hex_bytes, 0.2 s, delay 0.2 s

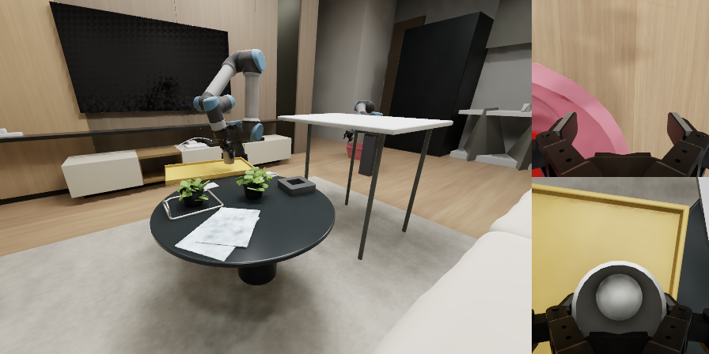R -201 291 1147, 22 96 18, 55 3 -84, 61. L 1204 596 3251, -29 87 41, -49 -50 72, 85. Camera 838, 0 34 94, 100 0 0

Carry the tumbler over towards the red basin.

AD78CE6CB827759829C1C800800800800800800004
